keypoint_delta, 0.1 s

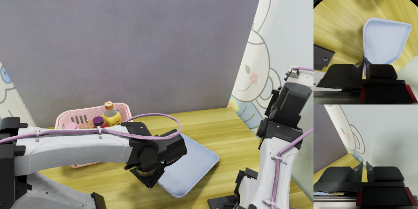R 415 383 507, 54 10 83, 84 0 -55, 11. L -11 545 338, -7 89 45, 64 -30 70, 5. Camera 635, 0 60 80, 100 0 0

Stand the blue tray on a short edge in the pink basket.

R500500500503500498496500503 L504492509494504493500500501
